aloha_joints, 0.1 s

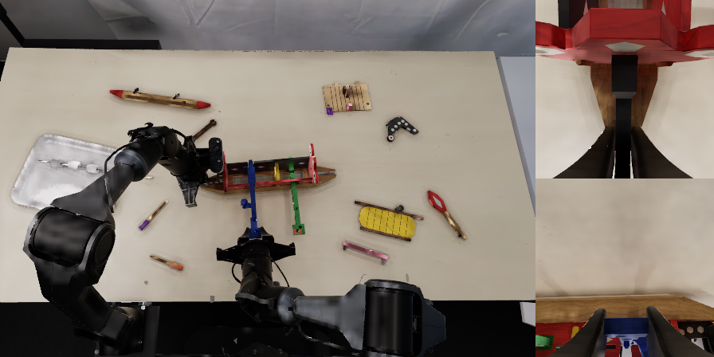R joints 82 108 -53 -62 47 -53, 192 13 62, 70 5 -71, -7 100 0, 26. L joints -17 108 -66 -19 49 80, 324 138 57, 1 -26 -97, -100 -9 1, 9. Camera 7 2 933, 34 -2 -94, 0 -100 2
[-0.305, 1.886, -1.145, -0.337, 0.849, 1.396, 0.09, 1.433, 1.889, -0.919, -1.089, 0.826, -0.921, 0.26]

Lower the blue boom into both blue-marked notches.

[-0.305, 1.886, -1.145, -0.337, 0.849, 1.396, 0.00, 1.436, 1.907, -0.960, -1.063, 0.827, -0.957, 0.00]
